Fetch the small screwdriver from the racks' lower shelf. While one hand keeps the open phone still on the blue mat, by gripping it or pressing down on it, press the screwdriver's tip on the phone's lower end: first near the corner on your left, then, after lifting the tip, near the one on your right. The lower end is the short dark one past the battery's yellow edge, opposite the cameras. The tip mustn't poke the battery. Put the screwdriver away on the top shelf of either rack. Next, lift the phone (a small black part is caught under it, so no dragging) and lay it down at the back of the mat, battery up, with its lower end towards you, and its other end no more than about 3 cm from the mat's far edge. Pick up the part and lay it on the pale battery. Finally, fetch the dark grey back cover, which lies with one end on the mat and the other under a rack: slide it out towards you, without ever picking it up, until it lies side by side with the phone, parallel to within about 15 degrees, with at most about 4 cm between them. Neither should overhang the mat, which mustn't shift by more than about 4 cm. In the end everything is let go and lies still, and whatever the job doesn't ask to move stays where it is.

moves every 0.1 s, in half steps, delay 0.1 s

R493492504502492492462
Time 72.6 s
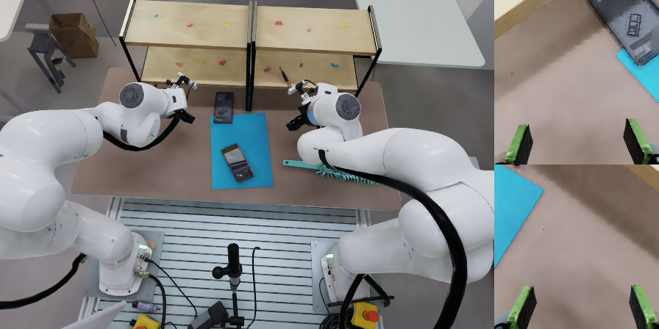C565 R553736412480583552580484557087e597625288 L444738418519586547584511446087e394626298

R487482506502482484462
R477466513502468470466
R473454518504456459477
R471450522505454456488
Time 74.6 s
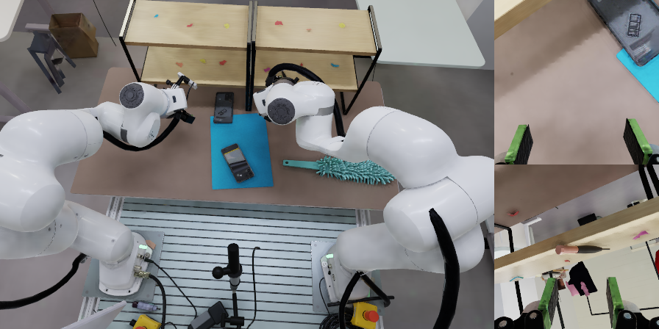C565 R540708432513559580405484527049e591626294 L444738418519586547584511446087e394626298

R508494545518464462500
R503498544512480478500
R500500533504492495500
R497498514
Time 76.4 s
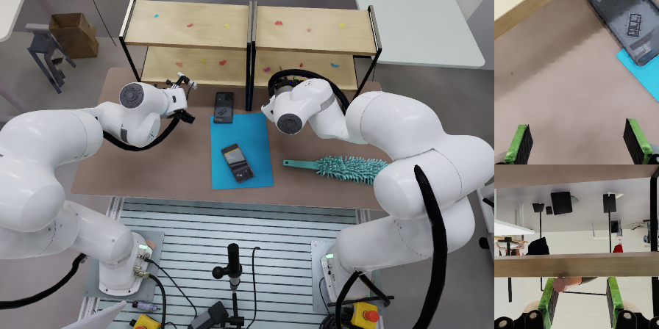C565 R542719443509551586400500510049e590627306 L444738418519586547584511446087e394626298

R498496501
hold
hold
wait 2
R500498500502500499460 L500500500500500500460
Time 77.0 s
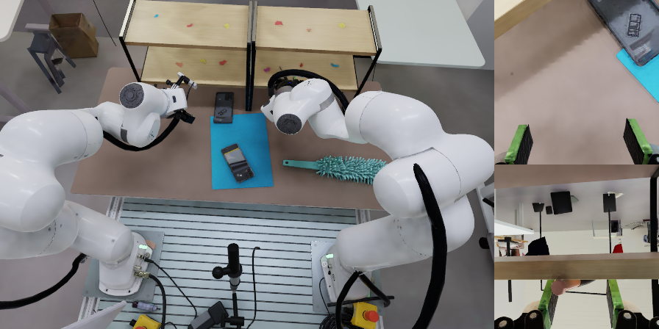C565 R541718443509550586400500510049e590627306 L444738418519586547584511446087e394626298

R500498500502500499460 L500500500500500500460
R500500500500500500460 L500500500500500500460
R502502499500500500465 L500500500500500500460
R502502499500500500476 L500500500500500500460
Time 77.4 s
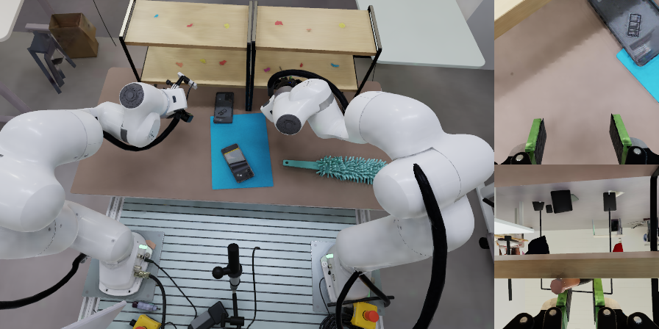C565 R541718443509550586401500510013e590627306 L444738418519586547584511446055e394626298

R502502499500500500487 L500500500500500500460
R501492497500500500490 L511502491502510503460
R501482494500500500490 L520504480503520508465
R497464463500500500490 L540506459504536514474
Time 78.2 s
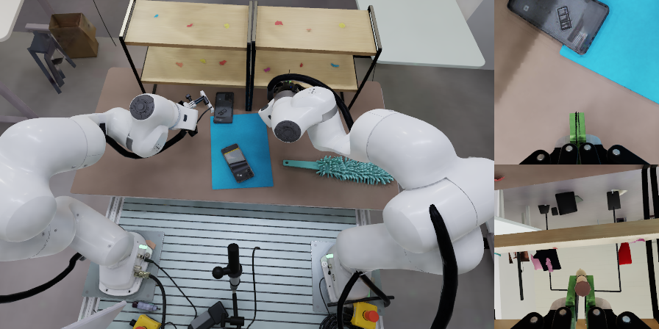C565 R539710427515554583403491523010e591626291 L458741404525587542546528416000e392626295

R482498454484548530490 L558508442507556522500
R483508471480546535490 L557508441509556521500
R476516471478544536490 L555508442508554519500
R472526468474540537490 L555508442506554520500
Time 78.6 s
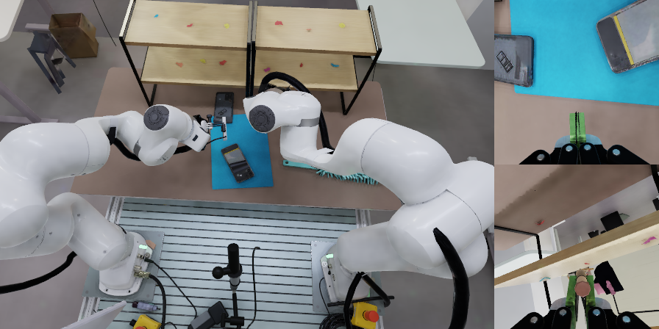C565 R535711418526570567422474557010e590626289 L472743391528589536502537407000e391626295

R469534468473538539490 L555510442507554522500
R464540471470534542490 L559508444507554522500
R458542470468530543490 L559510444507554522500
R450544468465524545490 L559510444507554522500
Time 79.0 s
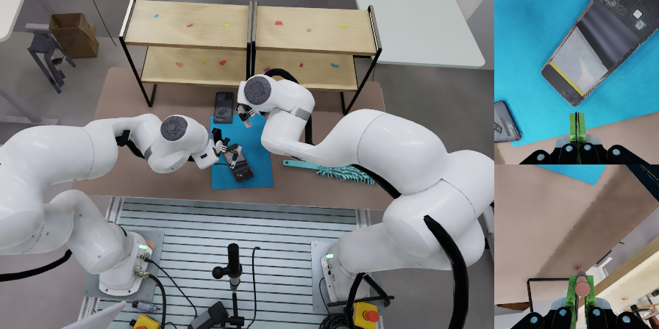C565 R528720411516588544451469581010e589626294 L484745378527592530458539418000e392626297

R448544469465520545490 L559508444507556522500
R443542468462516547490 L559508444507556522500
R435538467462512547490 L558508447506554520500
R431528469460510548490 L546524457506542516500
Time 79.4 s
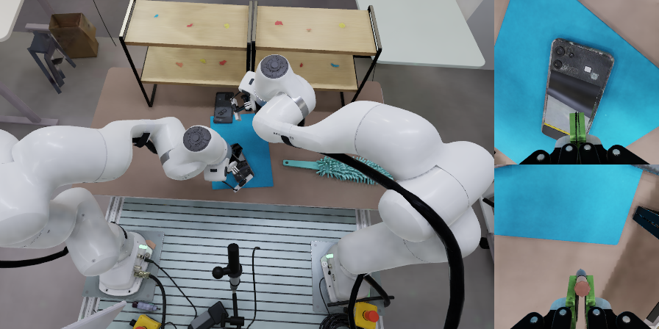C565 R517729404488598518472480594010e588627301 L496747365524594524422533446000e396626300

R430526467459510547490 L535536470503530512500
R432522470461508545490 L516532487503516508500
R435518474466506542490 L509518499
R452510479477504530490 L499504503
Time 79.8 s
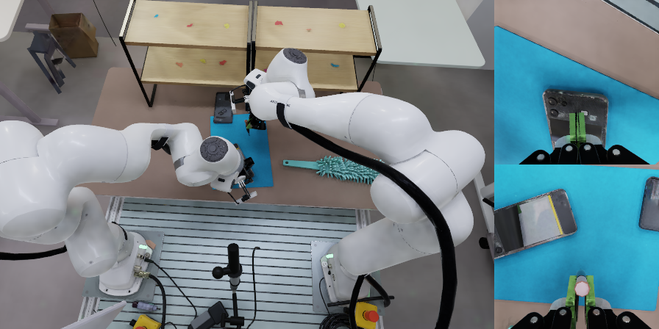C565 R503734397458590493484500599010e587628307 L501754361521595522414529458000e402627303

R468504488484500520490
R487498494494500509490
R496498501
hold
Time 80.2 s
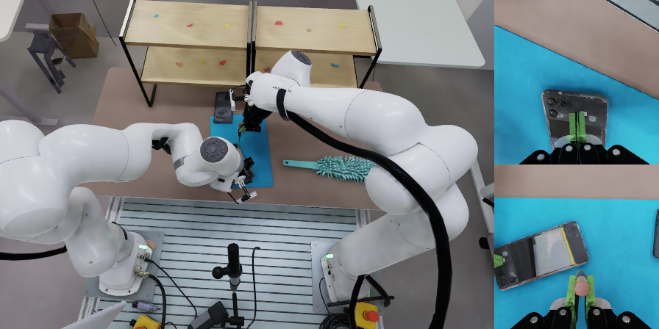C565 R499735396450586487484506599010e586629310 L501754361521595522414529458000e403627303

hold
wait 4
L498498511504500502500
L496498522511498505500
R491502497500496500490 L494496545521496513500
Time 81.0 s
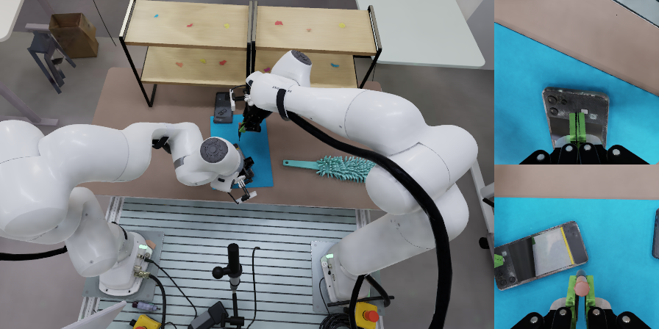C565 R499735396450586487484505599010e585629311 L500753363520595526414529459000e404627304

R480506492500494500490 L495496561528496520500
R460516486498490501490 L498502559527496518500
R448522484498486501490 L498510544521498513500
R446524483498484501490 L498518518509500506500
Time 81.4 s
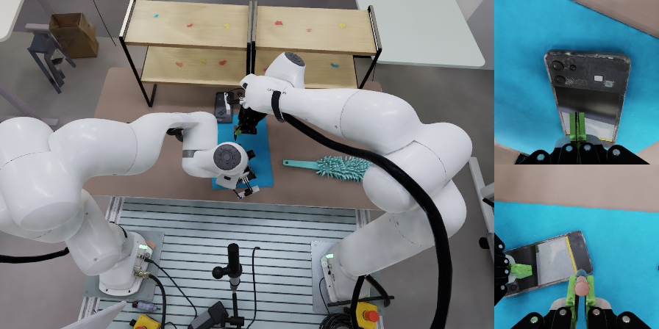C565 R492737393451585483476505597010e584630313 L499754373508590542411526462000e408628306

R450520485500486500490 L499516510
R466512492500490500490 L503514501
R478508496 L501514502
R493510500 L503514501
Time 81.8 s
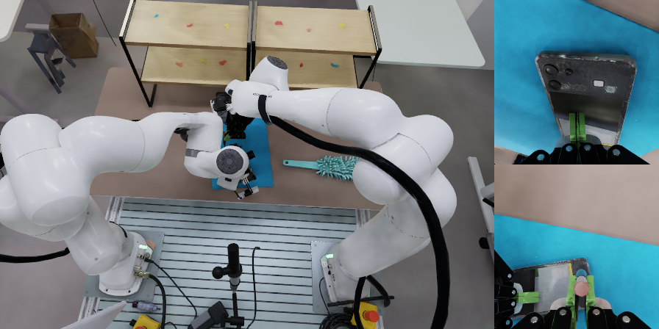C565 R485740390452585479469505595010e580632318 L499757374507590543411525462000e410628308

R497512499 L501512502
R498516501 L500512500
R498514501 L500512500
R498514501 L499512498
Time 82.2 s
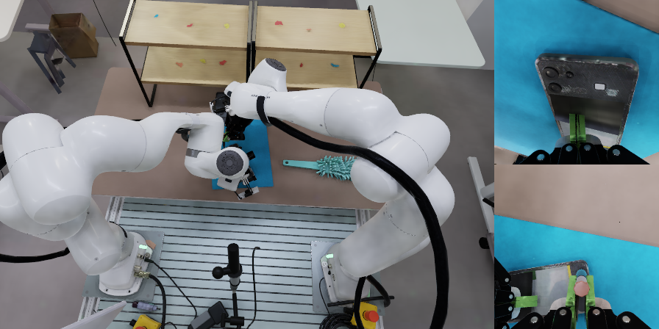C565 R484742390452585479469505595010e580633319 L499757375508590544411526462000e411628308

R500520500 L499512498
R500520500 L499512498
R500520500 L499512498
R500520500 L499512498
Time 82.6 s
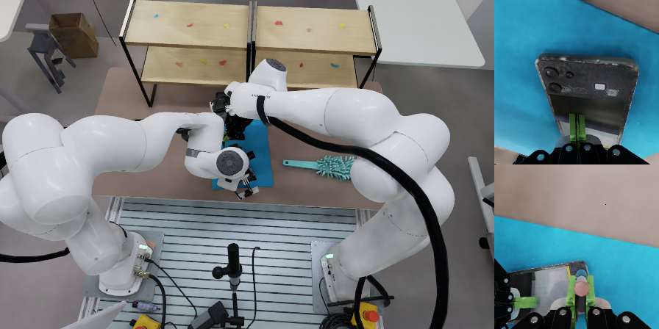C565 R484742390452585479469505595010e580632318 L499757375508590544411526462000e411628309

R500520500 L499512498
R500518500 L499512498
R500518500 L499512498
R500518500 L499512498
R500518500 L499512498
R500518500 L499512498
R500518500 L499512498
R500518500 L499512498
R500518500 L499512498
R500518500 L499512498
R500508500 L499512498
R500498500 L499512498
R506474501 L499512498
R509450503 L499512498
R532456512 L499512498
R552484523499498498490 L499512498
R555516526 L499512498
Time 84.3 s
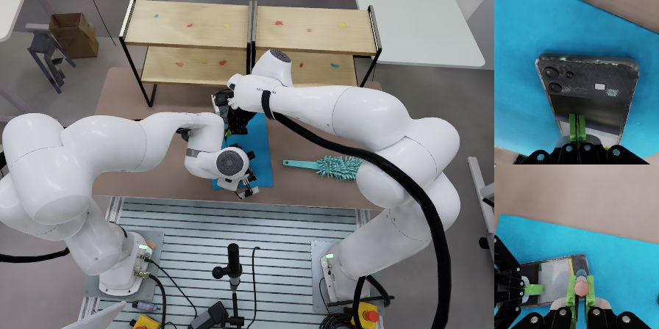C565 R490735393452586480469505595010e582631316 L499757375508590544411526462000e411628309

R542522520 L499512498
R519522507 L499512498
R504520502 L499512498
R496516501 L499512498
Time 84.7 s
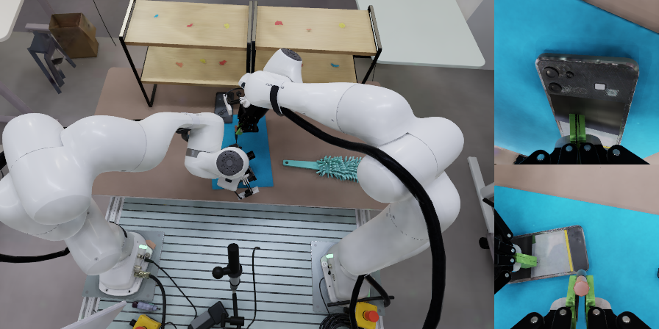C565 R496739396453586479468505595010e583631317 L499757375508590544411526462000e411628309

R497514499 L499512498
R498514501 L499512498
R498514501 L499512498
R497514499 L499512498
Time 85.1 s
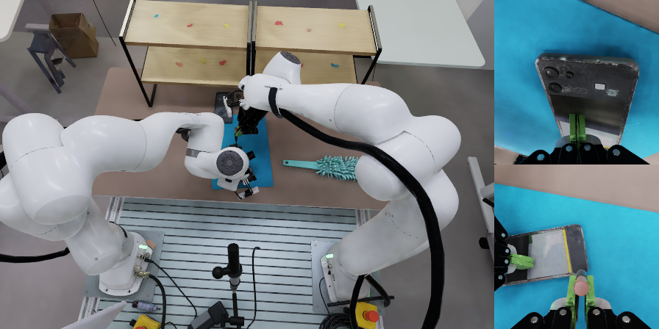C565 R496742396453586479468505595010e583632318 L499757375508590544411526462000e411628309

R497514499 L499512498
R499512498 L499512498
R499512498 L499512498
R499512498 L499512498
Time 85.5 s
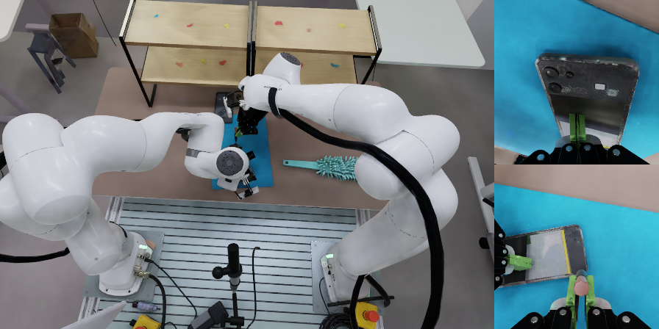C565 R496742396453586479468505595010e583631317 L499757375508590544411526462000e411628309

R499512498 L499512498
R499512498 L499512498
R499512498 L499512498
R499512498 L499512498
R499512498 L499512498
R499512498 L499512498
R499512498 L499512498
R499512498 L499512498
R499512498 L499512498
R500512500 L499512498
R503496501 L499512498
R504478502 L499512498
R527434501508498487490 L499512498
R548396500518494476490 L499512498
R568378491531492463490 L499512498
R577388490538488456490 L499512498
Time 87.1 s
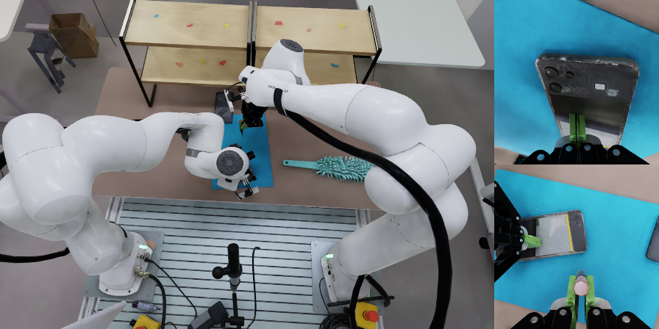C565 R504723396467594490464497593010e587628306 L499757375508590544411526462000e411628309

R576394495540486452490 L499512498
R569386495537486454490 L499512498
R562378502535484455490 L499512498
R558376505533482456490 L499512498
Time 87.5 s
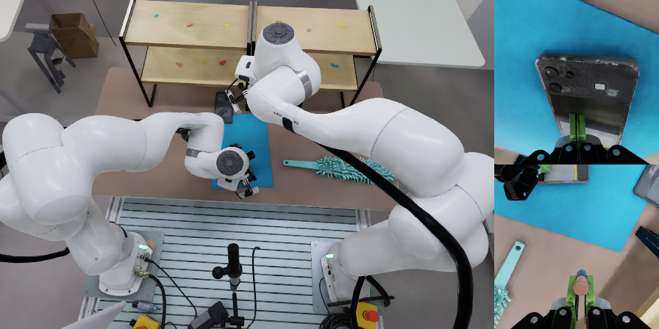C565 R519698396500598518449485585010e592625290 L499757375508590544411526462000e411628309

R550382515533476456490 L499504498
R548386521535472455490 L499498498
R539404534536468457490 L498480501
R535416539534466458490 L498462501496500501500
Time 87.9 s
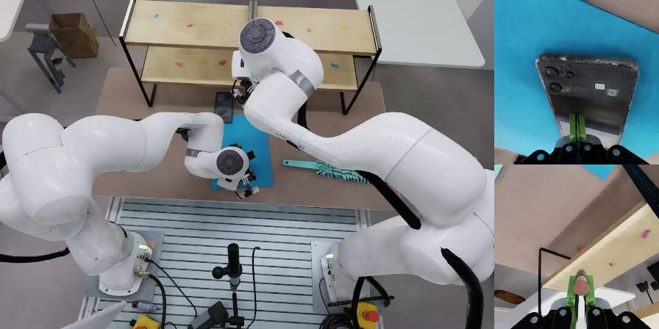C565 R530672401525583549424485564010e594626280 L499755375508590543411526462000e409628308

R528444553535464462490 L493462507481500501500
R525462563536462464490 L488478511467502500500
R522490577537460466490 L489496517460502500500
R523500588537458468490 L493500514462502501500
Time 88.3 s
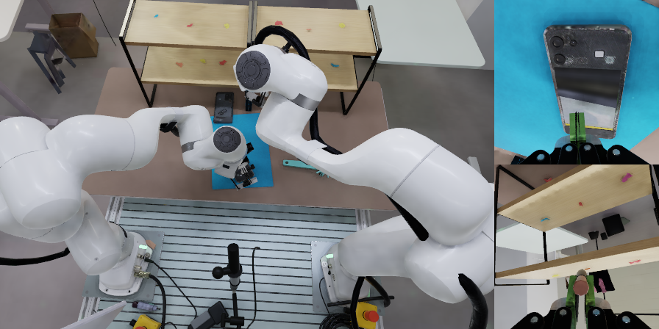C565 R534664415526559577407495536010e595626277 L496751378508597523411517458000e407628308

R523508600526470478490 L498504508462502501500
R527508602517482486490 L495504511462502501500
R520502602508492494490 L493502514462502501500
R518506599 L496500512467502500500
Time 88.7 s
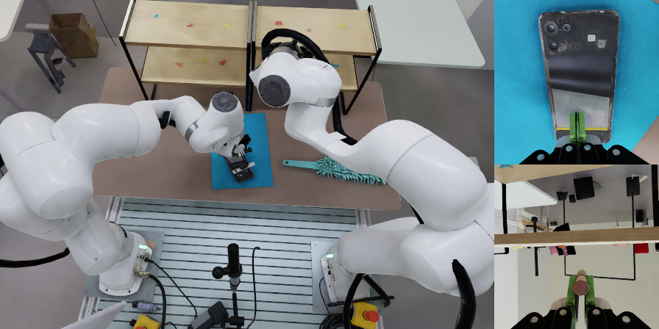C565 R539666433521548585403500523010e594626282 L494751380507600500411506455000e410629312

R520504592 L500500507477502501500
R518506584 L501500502486502500500
R514514565 L502500499493502500500
R510520548
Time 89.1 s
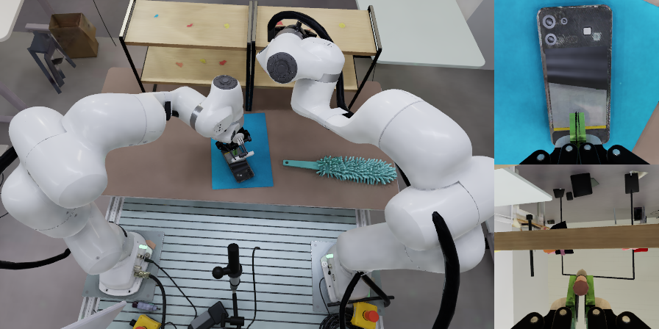C565 R543668450521548585403500523010e591626294 L494751381506599488410500456000e413630315

R505522526
R503520515 L503500498
R502510506 L503500498
R502504503
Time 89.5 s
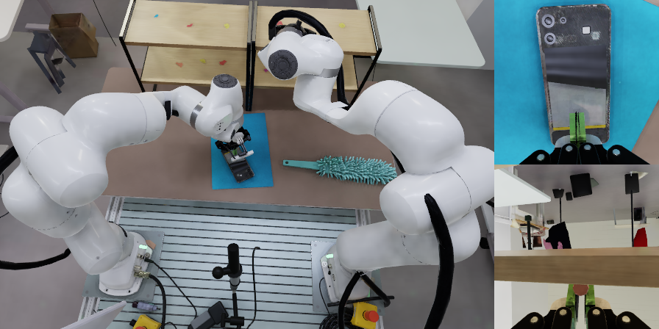C565 R543672454521548585403500523010e591626299 L494752381506599488410500456000e413630316

hold
hold
hold
hold
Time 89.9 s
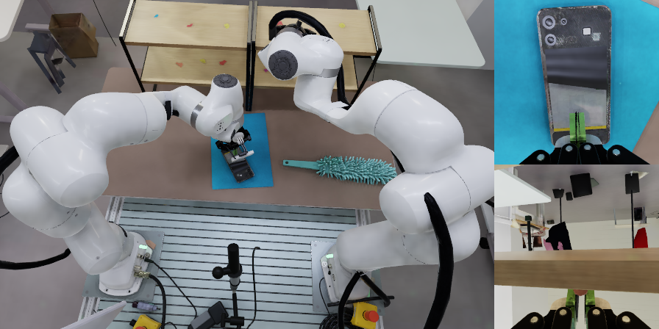C565 R543672454521548585403500523010e591626299 L494752381506599488410500456000e413630316

hold
R500500500500500500526 L500502500500500500540
R500500500500500500526 L500504500500500500540
R500500500500500500525 L500510500500500500540
R500502500500500500515 L501514497501498497540
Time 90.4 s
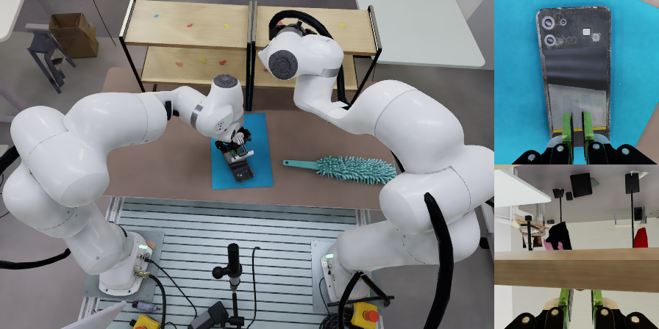C565 R543672454521548585403500523031e591626299 L494752381506599487410500456022e414630316

R498490494 L501518497501498497540
R497480488 L498520497500500500540
R486472442 L499524498500500500540
R478476402 L502530499502500499538
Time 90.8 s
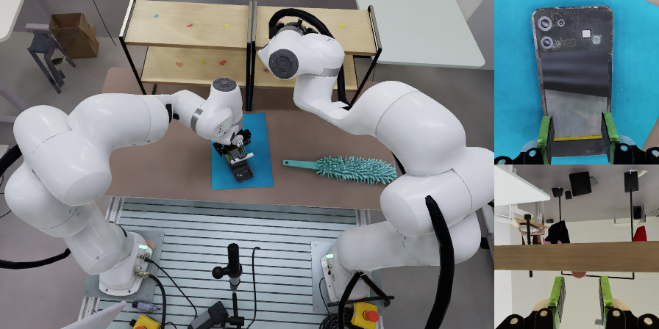C565 R542668451520547586403499523036e592626294 L494756381506599487410500455058e415631317

R473488369 L502530499502500499529
R477496371 L502526499500500500520
R485504412 L501512502500500500511
R492502445 L501504502
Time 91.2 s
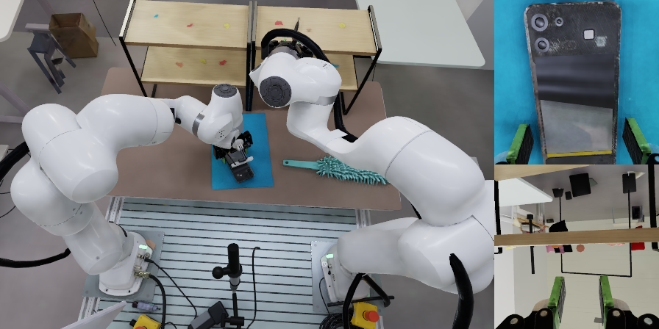C565 R536666426520547586403500523036e594626278 L494762381506599487410500456088e417632319

R498502482
R500504493
hold
hold
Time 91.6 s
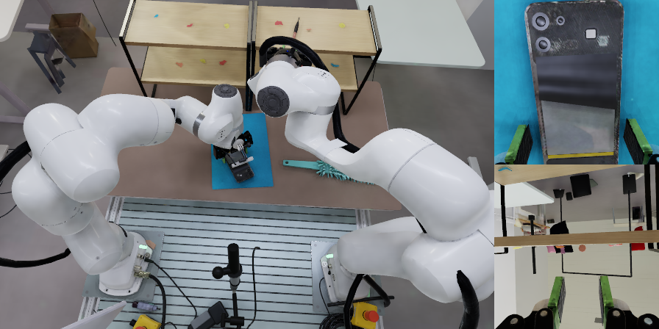C565 R536666424521548586403500523036e595627275 L494761381507599487410500455088e417632319

hold
hold
hold
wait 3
R502504499497500499500 L500500500500500500460
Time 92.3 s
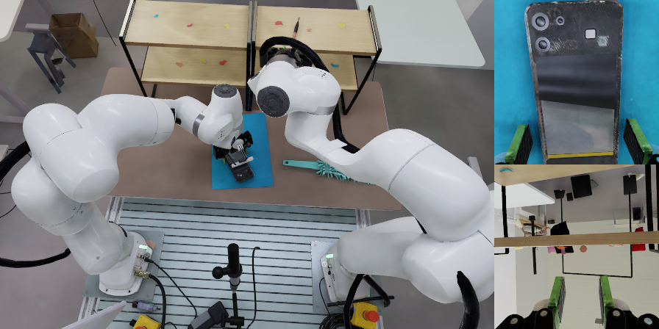C565 R536666424521548585403500523036e595627275 L494762381507599487410500456088e417632319

R503508498 L500500500500500500460
R506520498494500502500 L500500500500500500460
R511530498492498503500 L500500500500500500460
R514540496489496505500 L500490500500500500460
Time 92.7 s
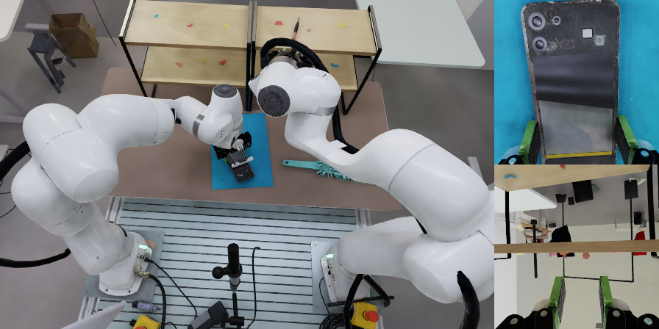C565 R537670423521551583403501524036e596627274 L494762381507599488410500456072e417632318

R518548495487494506500 L500482500500500500460
R519554492484494506500 L501462502500490500460
R519556492483494504500 L502452503500480500490
R519554492483494504500 L509466511500456500490
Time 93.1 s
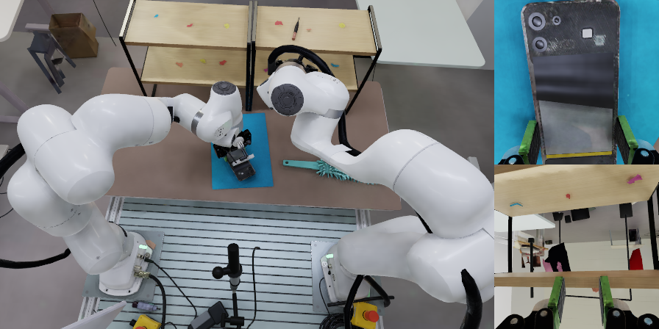C565 R541681421516561578402500520036e598627274 L494755381508599489414501449072e415631317

R519554492484494506500 L513488516498434501490
R521554491484494506500 L517504518500428500490
R518556488483494504500 L517500518500428500490
R518554488483494504500 L516498516500428500490
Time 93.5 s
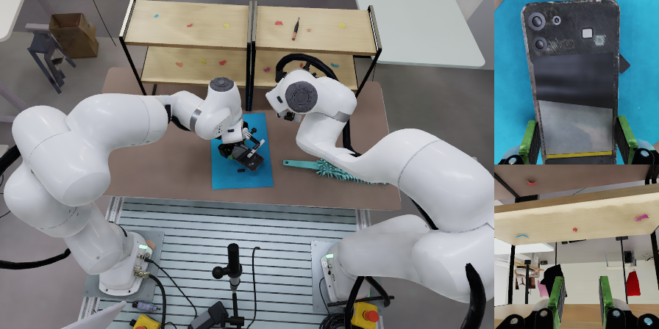C565 R546693419512570570401499517036e600626275 L497754385513599494452500412072e414631316

R518554488483494504500 L514500517500428500490
R517556489483492504500 L517502518501430502490
R516556487483492504500 L517502518501430502490
R517556489481494503500 L516500521500428500490
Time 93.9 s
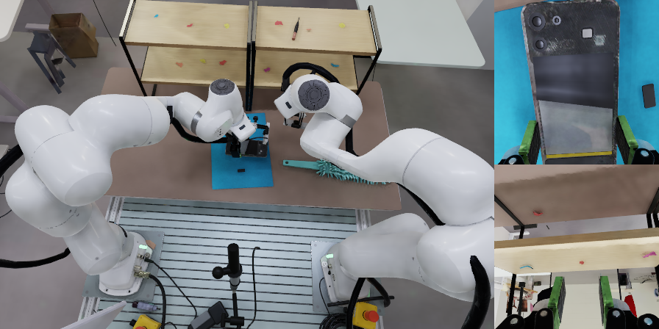C565 R550705416507579561401499512036e603626277 L499754388514599501505500400072e415631317

R517554489479494502500 L514500522500428500490
R514554488479494502500 L515500519501428502490
R514554486482494502500 L518498519501428502490
R514552486482494502500 L518498519501428502490
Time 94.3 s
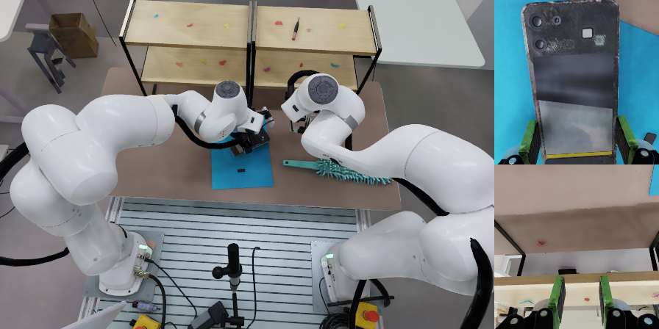C565 R554717413504587549400500509036e604626281 L502754392511599508558500418072e418632318

R514550488481496501500 L514500522501428502490
R511550491481496501500 L513500520501428502490
R511548491481496501500 L515500519501428502490
R510540493484496501500 L513500520501428502490
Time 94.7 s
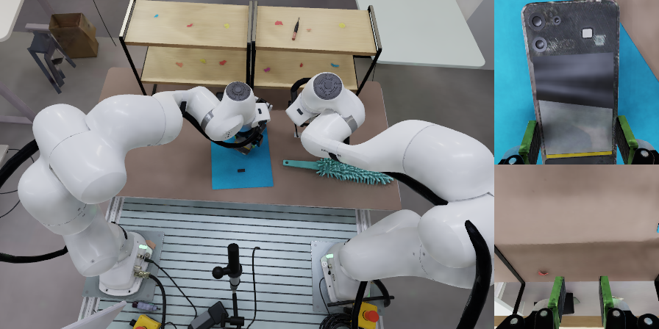C565 R557728410503593537400501505036e605626286 L504754396506599513592500461072e422634319

R510534493487496502500 L514502522501428502490
R507524496491498501500 L512512526501442502490
R505522497491498501500 L508520531499456503490
R503514498 L506520523500478500490
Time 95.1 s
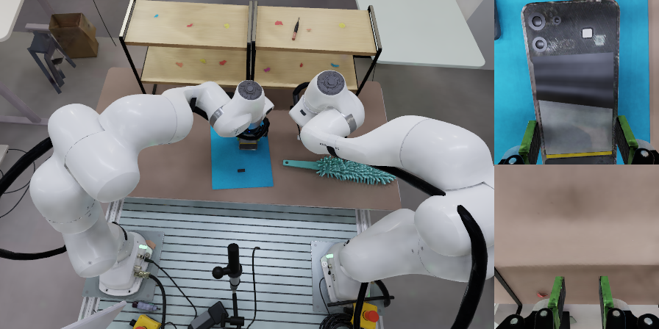C565 R558734408502596529400501503036e604625289 L506757400499599514600500505072e427637321

R501508502 L504512514
L502502503
hold
hold
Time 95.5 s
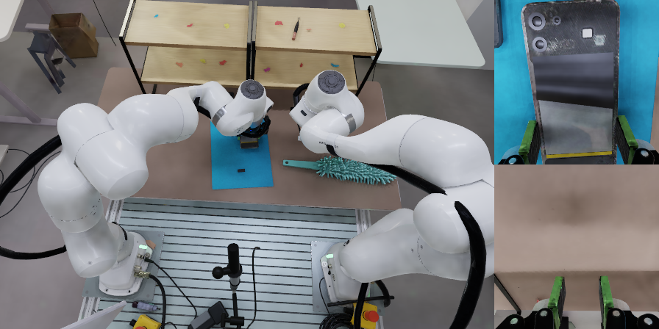C565 R559735408501596528400500503036e604625290 L506758402499599514600500507072e429638323

hold
hold
hold
hold
